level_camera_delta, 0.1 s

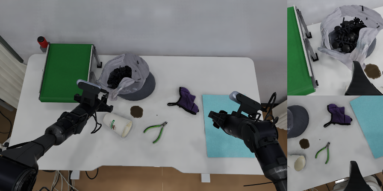R 249 756 210, -10 91 40, 89 26 -38, 37. L -166 851 341, 27 66 70, 94 -2 -34, 35. Camera 1116, -1 93 37, 100 1 0

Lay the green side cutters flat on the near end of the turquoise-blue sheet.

R480519530493507503499 L499502497500499500501
